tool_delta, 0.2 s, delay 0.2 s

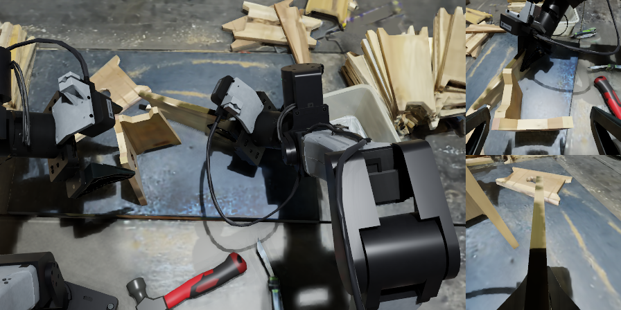R -27 773 376, -80 51 33, 38 -1 93, 10. L -158 645 291, 78 59 20, 25 0 -97, 98. Camera 832, 0 92 38, 100 0 0

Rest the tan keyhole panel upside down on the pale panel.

R496500502500500500490 L477491518501502500499
